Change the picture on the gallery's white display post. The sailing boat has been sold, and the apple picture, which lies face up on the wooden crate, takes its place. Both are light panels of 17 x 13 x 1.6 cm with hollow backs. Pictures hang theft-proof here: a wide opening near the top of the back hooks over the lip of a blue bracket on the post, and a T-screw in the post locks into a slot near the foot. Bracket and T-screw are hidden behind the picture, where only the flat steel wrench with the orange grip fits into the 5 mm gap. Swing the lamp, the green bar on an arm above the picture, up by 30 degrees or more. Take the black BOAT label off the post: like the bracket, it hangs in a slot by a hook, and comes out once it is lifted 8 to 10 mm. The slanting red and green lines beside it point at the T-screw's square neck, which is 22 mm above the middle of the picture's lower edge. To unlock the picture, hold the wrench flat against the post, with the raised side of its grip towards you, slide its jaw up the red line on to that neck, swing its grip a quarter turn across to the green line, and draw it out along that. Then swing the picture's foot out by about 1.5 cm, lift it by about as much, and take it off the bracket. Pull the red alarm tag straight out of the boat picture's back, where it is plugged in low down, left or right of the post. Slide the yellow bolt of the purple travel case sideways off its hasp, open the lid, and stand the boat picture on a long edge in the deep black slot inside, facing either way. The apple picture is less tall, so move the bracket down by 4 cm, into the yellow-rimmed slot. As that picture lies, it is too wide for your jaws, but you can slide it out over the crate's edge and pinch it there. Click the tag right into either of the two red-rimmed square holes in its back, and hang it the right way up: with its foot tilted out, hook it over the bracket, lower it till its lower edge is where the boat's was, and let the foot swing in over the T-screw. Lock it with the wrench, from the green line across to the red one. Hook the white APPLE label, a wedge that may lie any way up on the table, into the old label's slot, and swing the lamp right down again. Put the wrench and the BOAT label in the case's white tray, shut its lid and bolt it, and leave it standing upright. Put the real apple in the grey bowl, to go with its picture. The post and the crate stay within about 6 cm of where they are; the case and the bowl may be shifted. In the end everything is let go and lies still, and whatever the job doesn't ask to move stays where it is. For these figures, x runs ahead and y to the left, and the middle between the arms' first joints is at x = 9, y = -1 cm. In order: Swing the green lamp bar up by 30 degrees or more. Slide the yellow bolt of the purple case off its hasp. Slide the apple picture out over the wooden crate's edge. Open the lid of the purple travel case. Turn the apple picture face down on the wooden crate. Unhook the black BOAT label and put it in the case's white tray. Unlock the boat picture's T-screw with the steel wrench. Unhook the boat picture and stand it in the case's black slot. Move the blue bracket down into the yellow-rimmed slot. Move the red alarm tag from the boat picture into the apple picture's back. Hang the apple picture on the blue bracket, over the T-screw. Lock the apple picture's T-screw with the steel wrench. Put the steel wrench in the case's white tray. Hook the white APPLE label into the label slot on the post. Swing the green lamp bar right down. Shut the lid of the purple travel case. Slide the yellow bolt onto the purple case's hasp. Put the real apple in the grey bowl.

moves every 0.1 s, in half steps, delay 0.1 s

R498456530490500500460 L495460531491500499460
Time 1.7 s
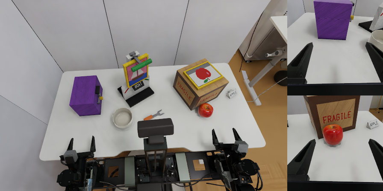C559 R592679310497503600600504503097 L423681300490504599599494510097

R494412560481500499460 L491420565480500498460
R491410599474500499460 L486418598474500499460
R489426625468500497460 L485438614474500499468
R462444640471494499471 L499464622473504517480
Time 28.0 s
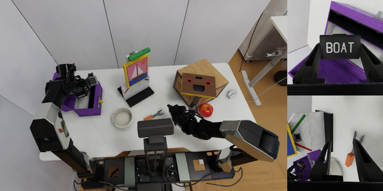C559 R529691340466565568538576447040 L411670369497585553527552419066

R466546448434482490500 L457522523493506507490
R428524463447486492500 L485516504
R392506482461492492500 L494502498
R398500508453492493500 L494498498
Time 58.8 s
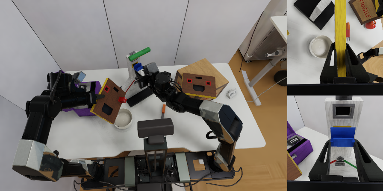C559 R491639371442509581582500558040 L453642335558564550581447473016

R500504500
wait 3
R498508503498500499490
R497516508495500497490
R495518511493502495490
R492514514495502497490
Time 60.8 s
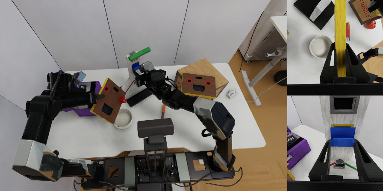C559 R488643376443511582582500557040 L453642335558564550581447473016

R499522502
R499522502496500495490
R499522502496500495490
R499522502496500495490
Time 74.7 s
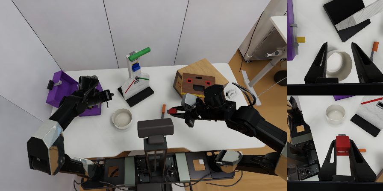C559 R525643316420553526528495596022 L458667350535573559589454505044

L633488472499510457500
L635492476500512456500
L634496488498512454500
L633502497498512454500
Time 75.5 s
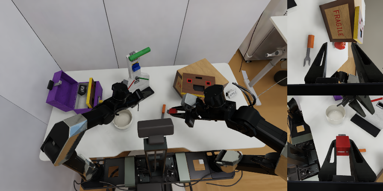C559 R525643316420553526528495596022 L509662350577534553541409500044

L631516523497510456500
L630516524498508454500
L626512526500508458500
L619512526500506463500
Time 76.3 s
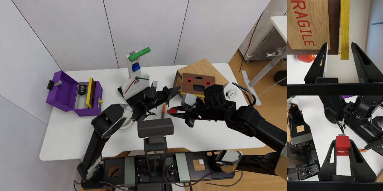C559 R525643316420553526528495596022 L545666359588501548501400501044

L504496498
hold
hold
L512496511501502498500
L523490523501504498500
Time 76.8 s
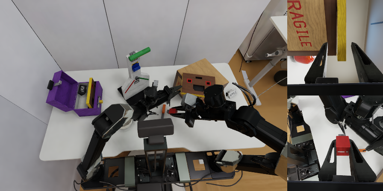C559 R525643316420553526528495596022 L545665360588500548500400500044

L531492525
L535500520
L527502514
L517502510
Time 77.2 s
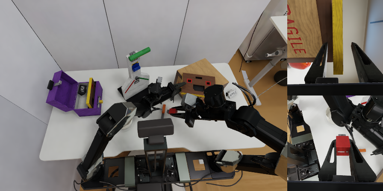C559 R525643316420553526528495596022 L551664364589500546500400500044

L510500503
L504500501
hold
hold
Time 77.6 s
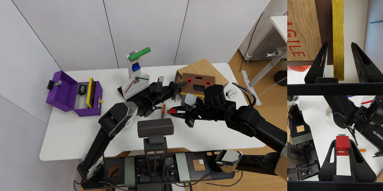C559 R525643316420553526528495596022 L552664364589500546500400500044

L503500500500500500460
L503500500500500500460
L500502500500500500470
L500500500501500498485
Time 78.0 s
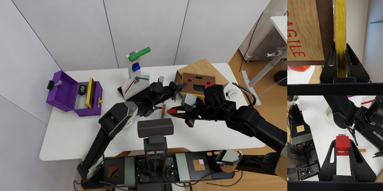C559 R525643316420553526528495596022 L552664364589500546500400500016

L500498500501500498485
L500496500501500498485
hold
hold
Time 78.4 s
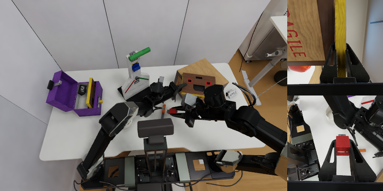C559 R525643316420553526528495596022 L553664364589500546500400500016

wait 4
L491484499
L482468494
L455452487504496508490
L435438481508492513490
L419408479515484528490
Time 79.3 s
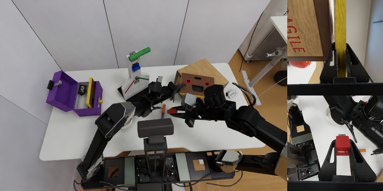C559 R525643316420553526528495596022 L547660361588505547507400499016

L412390482523478541490
L402394479526476546490
L396408480527474549490
R510520549508490496490 L397476478526472553490
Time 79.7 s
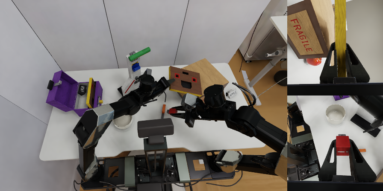C559 R525643316420553526528495596022 L528645359572525564542410488016

R521538598515480489490 L400528478526474553490
R533558644513488485490 L404578476520476554490
R536566653510490485490 L409594477518476550490
R535570650510488485490 L446562483509486529490
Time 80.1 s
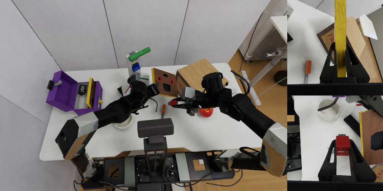C559 R529649334419555520509479597022 L509655356547535581574435484016

R535572648509488484490 L481520489501496508490
R533572646509486484490 L498490499
R531574645509484484490 L500488500
R508566602503492490490 L500490500
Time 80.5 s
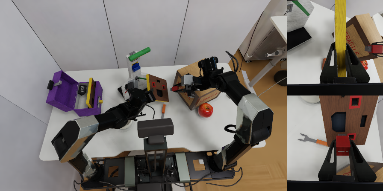C559 R535659359423561517494465594022 L506659354544537582578438486016

R487558557493500495490 L500490500
R484534516 L500492500
R489512502 L500496500
R494504498
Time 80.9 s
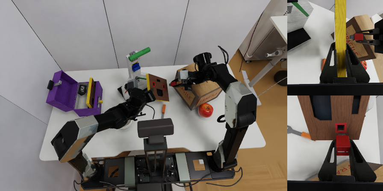C559 R534666367424563516493468594022 L506658354545536582577438485016

R496502499
R496502499
R496502499
hold
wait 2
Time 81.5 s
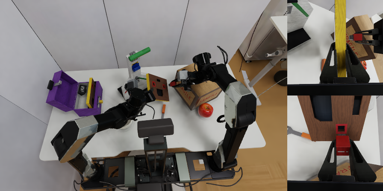C559 R534666366424563515493468594022 L506658354545536582577438485016

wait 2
R493508503500498500490
R485514504
R481520506500496500490
R479522505
R481520506
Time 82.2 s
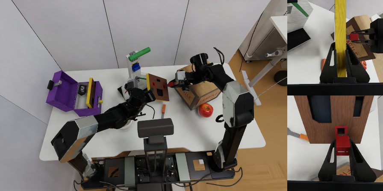C559 R531668368423562515491467594022 L506658354545536582577438485016

R482518504500498500490
R483516503
R484514501
R490508500
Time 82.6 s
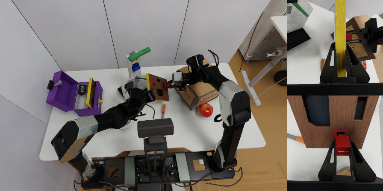C559 R528672369423562514491467594022 L506658354545536582577438485016

R491508499
R492508501
R492508501
R492510501
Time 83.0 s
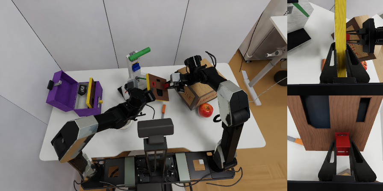C559 R526673369423562514491467594022 L506658354544536582577438486016

R489512502
R492510501
R494506501
R497504500 L503496500
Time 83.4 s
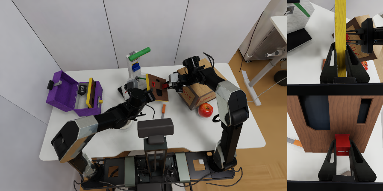C559 R525674369423562514491467594022 L506658354544536582578439486016

R497504500 L503496500
R497504500 L503496500
R497504500 L503496500
L503496500
L503496500
L503496500
L503496500
L503496500
R500500500500500500521 L503496500
R500500500500500500521 L503496500
R500500500500500500517
hold
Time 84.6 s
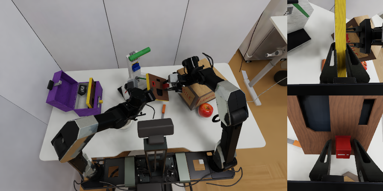C559 R524674369423562514491467594041 L506658355544536582577438486016

hold
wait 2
R520484497
R538466495502500501500
R548454495
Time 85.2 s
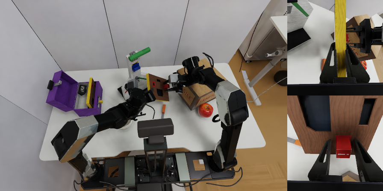C559 R527674368424563512489469595041 L507657354546535582576437484016

R550446499506502502500 L492504504
R533460499506502502500 L492508504
R516474502 L493508503
R506486502 L496506502
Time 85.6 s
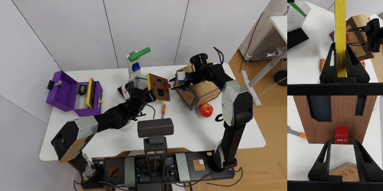C559 R532669367424563514490468594041 L507657354546535582576437484016

R504488501 L497506500
R504488501 L497506500
R504488501 L497504500
R503490500
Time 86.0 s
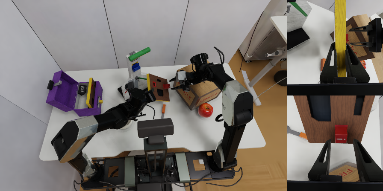C559 R533668368423563514490467594041 L507658354545536582577438485016

R503492500
R502496501
hold
hold
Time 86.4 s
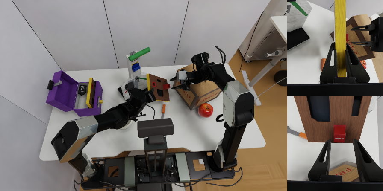C559 R533667368423562515491466594041 L507658354545536582577438485016

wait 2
R517484483498508506500
R536466467497516515500
R522464435500534532500
R497470412503548544500
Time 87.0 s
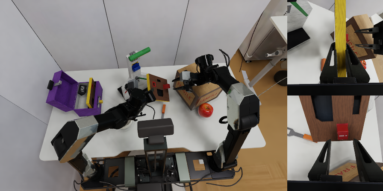C559 R536664365419555522505469595041 L507658354545536582577438485016

R479478382504552552500
R471478361505558562500
R470476346505564572500
R469474333505566580500
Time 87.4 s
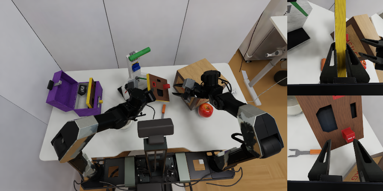C559 R534663354420537548540473588041 L507658354545536582577438485016

R467474322504566584500 L478496487481488482490
R468478315503562586500 L453492473460476464490
R477484353501538567500 L447480472454472457490
R487492387497522549500 L452472478457472454490
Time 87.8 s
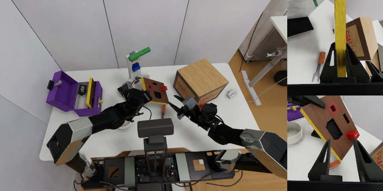C559 R530659337435509575574488566041 L499658350541546578563423512016

R489502419495506531500 L463478486455472456490
R485506452499490509500 L467482491454472457490
R493504485499494502500 L474482499454472457490
R499504494 L476484503454472457490
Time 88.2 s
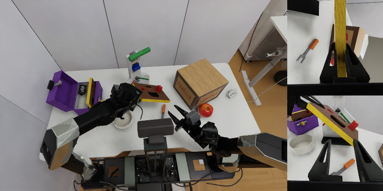C559 R529659328436501577577499564041 L493656347542559569531419550016

R498502496 L479484509454470457490
R500502497 L481486513453470456490
L484484516453472456490
L484486518454472457490
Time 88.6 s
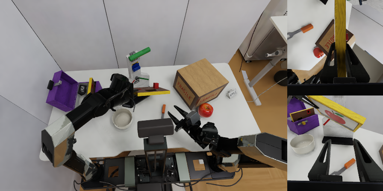C559 R529659327436502577577500564041 L489654348549567557494438578016

L486486520454470457490
L486486520453470459490
L488486521453472459490
L488486521454470457490
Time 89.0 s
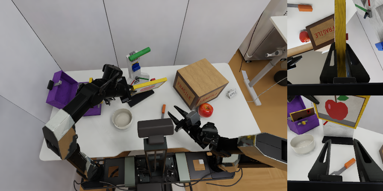C559 R529659327436502577577500564041 L487651351558568545462474589016

L485488521454470457490
L485488521454472457490
L480492528469482471490
L478496531485490487490
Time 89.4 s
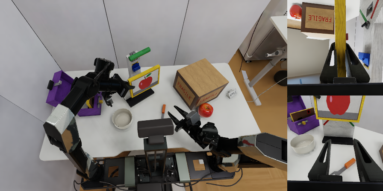C559 R529659327436502577577500564041 L484649354569563537444512582016

L488500521493496495490
L499498509
hold
hold
